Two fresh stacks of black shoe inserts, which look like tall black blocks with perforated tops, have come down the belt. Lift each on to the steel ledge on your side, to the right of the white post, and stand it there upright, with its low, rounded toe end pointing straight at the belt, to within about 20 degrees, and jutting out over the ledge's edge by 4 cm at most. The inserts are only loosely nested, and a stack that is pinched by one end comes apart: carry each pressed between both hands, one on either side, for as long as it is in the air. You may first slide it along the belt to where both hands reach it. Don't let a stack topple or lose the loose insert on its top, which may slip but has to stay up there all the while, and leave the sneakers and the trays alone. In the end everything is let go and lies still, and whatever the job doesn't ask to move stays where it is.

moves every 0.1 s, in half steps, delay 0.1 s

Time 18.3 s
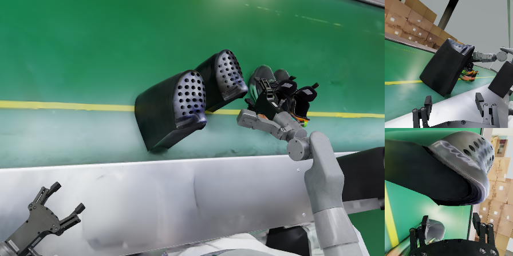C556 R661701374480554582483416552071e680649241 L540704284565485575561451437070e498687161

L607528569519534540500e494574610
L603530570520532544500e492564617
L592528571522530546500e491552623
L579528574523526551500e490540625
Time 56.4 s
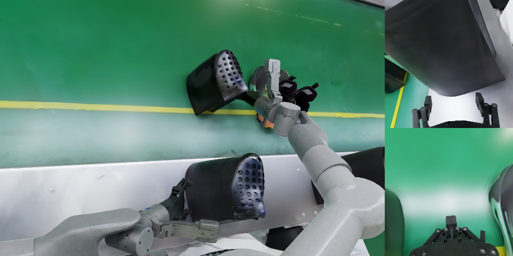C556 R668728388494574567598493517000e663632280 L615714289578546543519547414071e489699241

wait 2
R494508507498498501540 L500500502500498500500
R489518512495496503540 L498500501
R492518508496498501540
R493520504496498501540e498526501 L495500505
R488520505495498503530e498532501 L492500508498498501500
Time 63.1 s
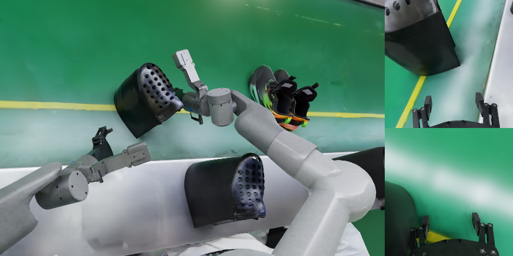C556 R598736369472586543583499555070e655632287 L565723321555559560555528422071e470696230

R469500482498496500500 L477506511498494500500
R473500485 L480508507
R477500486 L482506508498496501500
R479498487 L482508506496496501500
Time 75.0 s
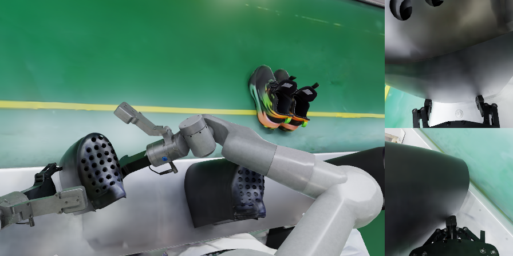C556 R556722297440576474545559567000e658630284 L536721290565562544537525411071e440670203

R471496468495506503500 L495498476501510496500
R471500468495506503500 L495502476501510496500
R475498475495502505500 L500500482501508496500
R477496478495502505500 L502498482501508496500
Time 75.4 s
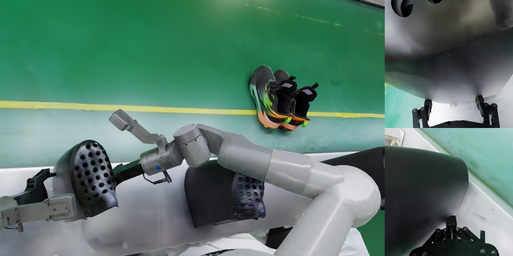C556 R553724292440576475549560562000e657631285 L533723287567561541533525409071e438666201

R477498478495504503500 L500498484501510496500
R478498478497504503500 L502500484501508496500
R479498483 L505498487501506496500
R484498488 L511500490501504496500
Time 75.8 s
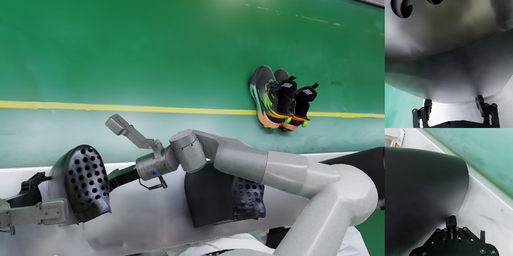C556 R551725290439575475551561560000e657632285 L531724285569561539530525408071e437663200

R486500490 L512502493
R487502493 L514500493
R489502495 L515498495
R494500499498500501500 L512498495500504498500
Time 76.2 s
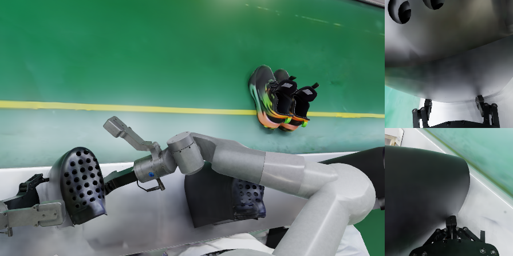C556 R551727289439575475551562560000e656633286 L530726284569561538529525408071e437663200

R496500499 L507500496
R501500502500502500500 L501502494498502500500
R509502506 L496504493
R513496507 L490498489
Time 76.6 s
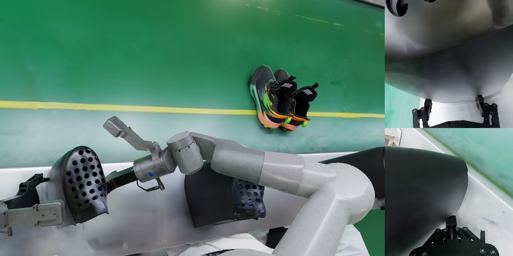C556 R551727289439575475552562559000e656633286 L530726284569561538529525407071e437663200

R516488510 L482494488
R520480511 L478486489
R522476511 L476480488
R523470514502500499500 L477476486502500500500
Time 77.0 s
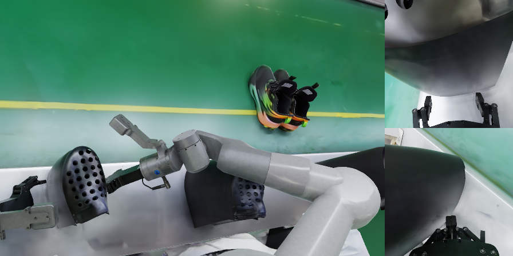C556 R554724290439575475552562559000e659632283 L527724282570561537529524407071e435658199

R523464514 L477474486
R516460512500500498500 L481472485500500498500
R510460511 L486472488502500499500
R506476508 L494484492
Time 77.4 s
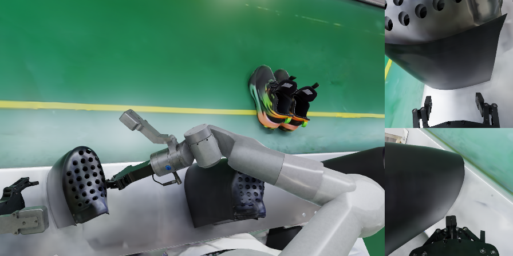C556 R557717291440576474552562559000e662629280 L523719280570560539530525408071e433648197

R504492507 L499496496
hold
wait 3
R511494507500500498540 L497492497
R522486511500500498540 L491486494
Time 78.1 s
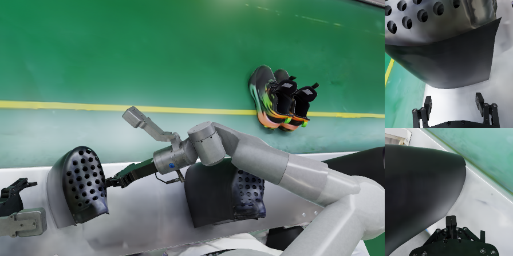C556 R558715292440576474552561559004e663628279 L522718279570560539529525408071e432644197

R529478515502500500540 L485478492500500498500
R533474516502502500540 L481474491501502496500
R533466516500502500530 L480470491501502496500
R533460516500500500517 L480468491499502496500
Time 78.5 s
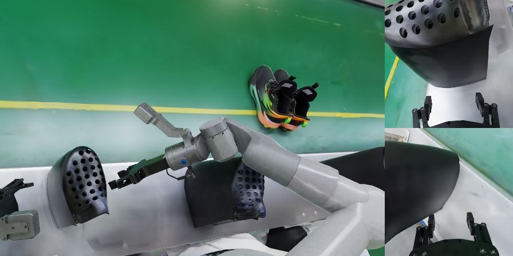C556 R564711294441576475553561559059e667627275 L520713278572558538529525408071e432637196

R525458516502500500505 L485464494499504494500
R518460512 L489462495501506494500
R507474506 L490478500
R501490502 L493494502
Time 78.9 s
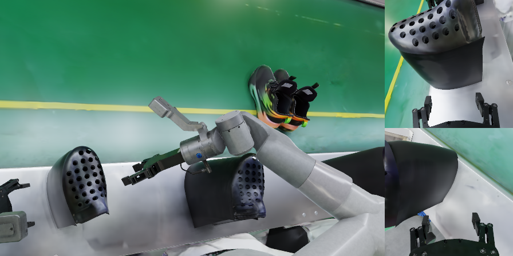C556 R569703297441577475553560560070e670625270 L518706276576554536528523407071e432628196

hold
hold
hold
hold
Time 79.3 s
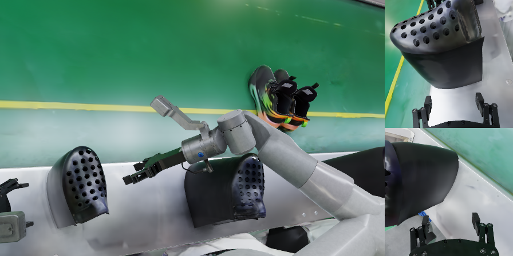C556 R569703297441576475553560560070e670625270 L517705276576554536527523407071e432627196

hold
hold
hold
hold
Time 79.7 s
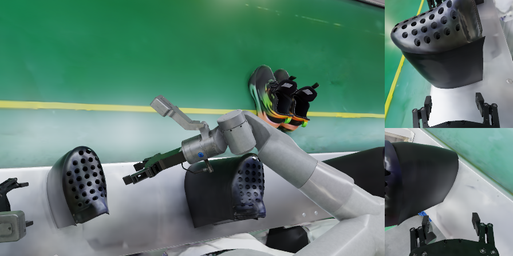C556 R569703297441576475553561560070e670625270 L517705276576554536528524407071e432627196

hold
hold
hold
hold
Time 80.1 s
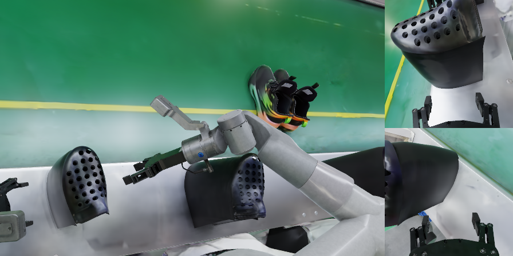C556 R569703297440576475553561560070e670625270 L517705276576554536528524407071e432627196

done
